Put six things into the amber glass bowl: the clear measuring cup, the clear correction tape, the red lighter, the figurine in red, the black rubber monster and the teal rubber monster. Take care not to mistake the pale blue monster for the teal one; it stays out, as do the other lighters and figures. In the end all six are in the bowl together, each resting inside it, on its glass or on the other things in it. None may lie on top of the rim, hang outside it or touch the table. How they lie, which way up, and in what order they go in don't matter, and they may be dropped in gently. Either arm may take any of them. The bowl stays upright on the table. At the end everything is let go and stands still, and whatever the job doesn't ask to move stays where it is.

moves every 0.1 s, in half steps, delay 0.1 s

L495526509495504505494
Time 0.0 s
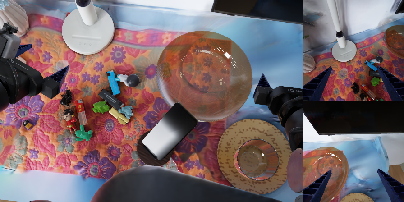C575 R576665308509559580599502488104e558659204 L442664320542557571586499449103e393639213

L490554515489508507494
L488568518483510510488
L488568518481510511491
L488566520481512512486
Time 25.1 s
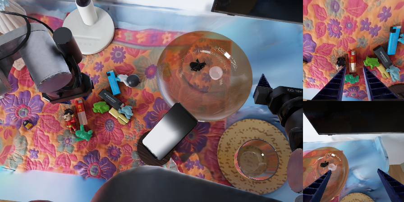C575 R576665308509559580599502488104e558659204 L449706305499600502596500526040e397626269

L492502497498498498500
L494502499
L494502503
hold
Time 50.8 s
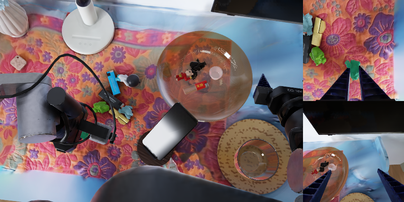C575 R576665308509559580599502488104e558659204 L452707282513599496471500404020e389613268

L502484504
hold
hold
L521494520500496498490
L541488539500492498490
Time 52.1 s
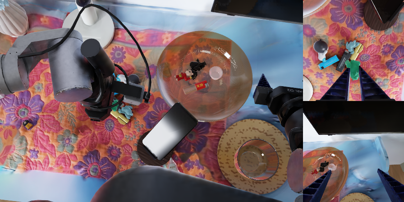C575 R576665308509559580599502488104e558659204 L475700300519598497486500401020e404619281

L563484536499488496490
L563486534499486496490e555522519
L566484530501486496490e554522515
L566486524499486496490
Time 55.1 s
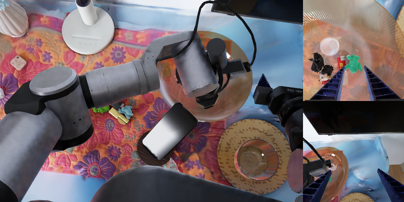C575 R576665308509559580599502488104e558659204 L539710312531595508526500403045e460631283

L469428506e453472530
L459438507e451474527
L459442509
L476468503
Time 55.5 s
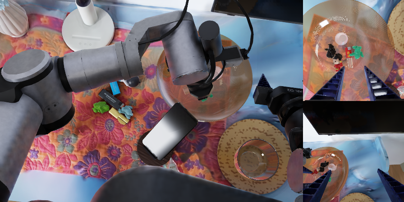C575 R576665308509559580599502488104e558659204 L531694314531595508526500403045e452627288

L492490501
hold
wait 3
R482512482494496501500 L470496502502492498500
R461526467488494502500 L442492505501484494500
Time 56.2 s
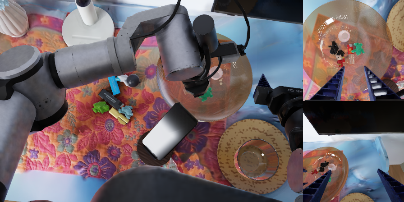C575 R576665307509560580599502488104e558659204 L529692315532594509527500404045e447626289

R450532458484492502495e524496471 L430492507503480492500
R450530458484490502495e541494471 L434490505505480489500
R454530456484488498494 L436488502505478489500
R452530456482490500500 L434488505505476489500
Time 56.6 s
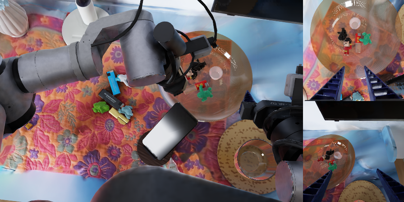C575 R566672298503569572600501495099e562658199 L514690316535592517543500410045e430628287

R452530458482490500494e531492492 L436488504505478489500
R452530460482490500500e544490494 L434488505505478491500
R452532458480488499494 L434488505507476491500e430510461
R450528460482486498500 L434488505507476491500e432510454
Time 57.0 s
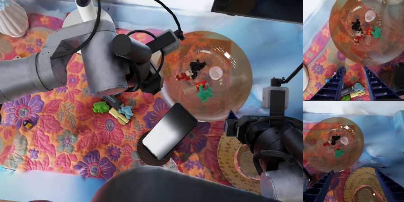C575 R556679289498579561600501501092e567657198 L500688318537588528558501419045e414629281

R450526460482488498494e528492511 L434490503505478491500
R450528458480488499500e534490516 L434488506507478491500
R452528460481486496494 L436490504507482493500
R452530460480488499500 L440490504505484493500
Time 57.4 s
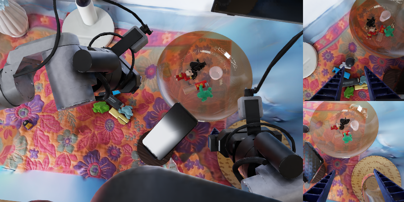C575 R548684281495586551600501508086e571656200 L488686319537585536569501428045e403629273

R452530458480488499494e554478539 L466494502501490496500
R454528460481488496500 L490498501
R459530461481486492494
R454530460481486494500e545464569
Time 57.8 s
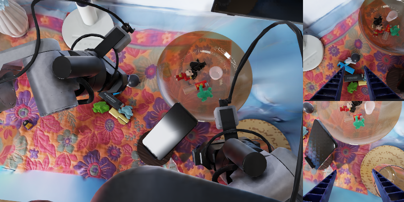C575 R538690273493592538599502515079e578653207 L482685319537584540573500432045e397627269

R459530461481488492495
R456532459483488494500
R456532459483488494494
R456534457481490494500e491488552
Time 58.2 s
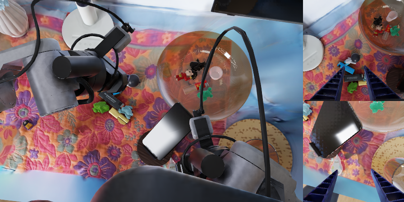C575 R529696264493597525597501523074e582648219 L482685320537584540573500432045e397627269

R461530465485490494495
R466526470489492495500
R473520475492494497500e488494530
R486512488496496499500e504482532
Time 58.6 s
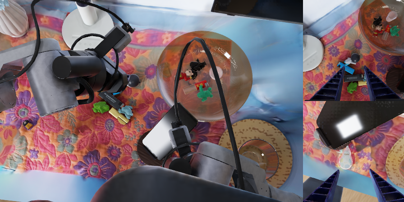C575 R520703256495599514596501528068e579647226 L482685320537584540573500432045e397627269

R491510491498496498500
R491512489
R486510488498498498500e497488527
R489508489e502480534
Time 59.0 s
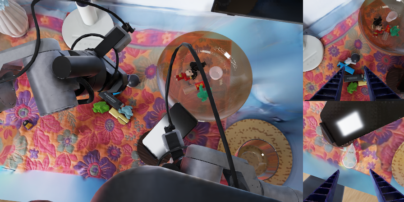C575 R518705254495599512596501530068e578645230 L482685320537584540573500432045e397627269

R496506497498498498500
R495508495
R493506495e501482526
R493506493e502474534
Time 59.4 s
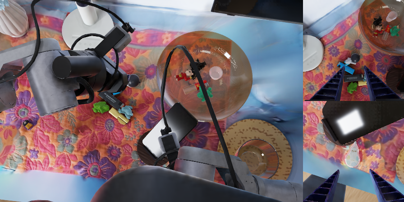C575 R516706253496599510595501530068e578643234 L482685320537584540573500432045e397627269

R498506496499498496500
R498504496
Re502486518
Re506484515
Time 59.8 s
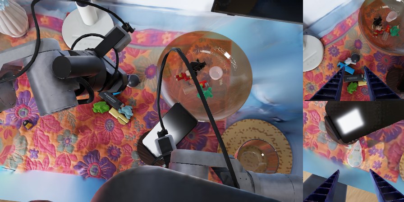C575 R515706252497599510595500530068e578641238 L482685320537584540573500432045e397627269

R504500503
R502502500
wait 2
R500524502
R501546504
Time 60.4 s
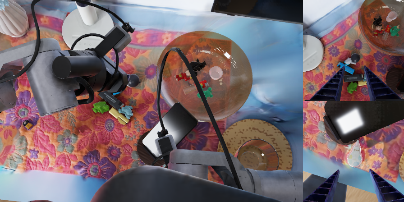C575 R515708252497599511595500531068e579639239 L482685320537584540573500432045e397627269

R502552500
R502546498e502498502
R500536498e501496506
R502528502
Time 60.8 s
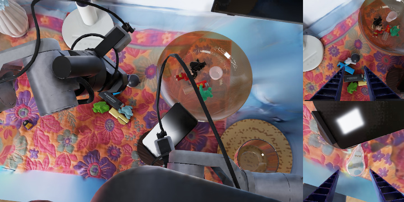C575 R515717252497599510595500530068e579640238 L482685320537584540573500432045e397627269

R502514502500498500460
R500504498500498500460
R500502498500500500460
R500500498500500500460
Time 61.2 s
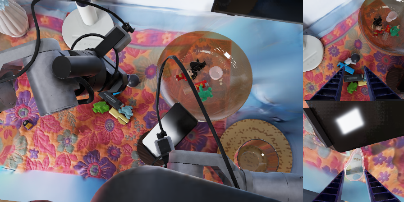C575 R516719253497599510595500531045e579640239 L482685320537584540573500432045e397627269

R500500498500500500460
R500500498500500500460
R506478497
R509456495
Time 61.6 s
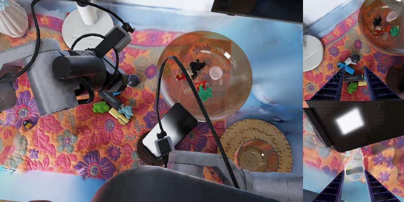C575 R516718252497599510595500531045e579640239 L482685320537584540573500432045e397627269

R514432502
R516422502
R509450505
R499482506e506482515
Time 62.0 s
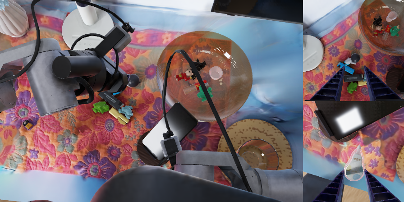C575 R519706251497599510595500531045e582636241 L482685320537584540573500432045e397627269

R501496504e504486512
R502498504
hold
hold
